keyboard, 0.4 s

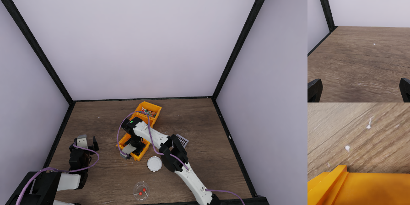R -103 852 345, -11 95 -29, -84 7 54, 22. L -384 775 395, -26 23 94, 97 5 26, 87. Camera 873, 1 75 66, 100 -1 0

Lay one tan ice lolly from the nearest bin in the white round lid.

R> a1 f1 w1 x7
